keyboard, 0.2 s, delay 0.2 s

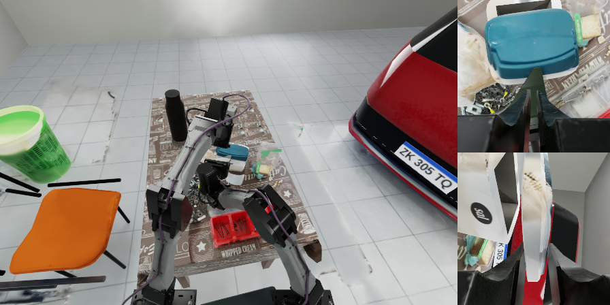R 21 717 595, 22 14 97, 2 -99 14, 22. L 9 616 590, 31 73 61, 93 -9 -36, 7. Camera 867, 3 75 66, 100 -3 0

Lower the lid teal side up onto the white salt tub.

R> a1 r1 w1 x22 L> d4 w3 i1 j1 x7
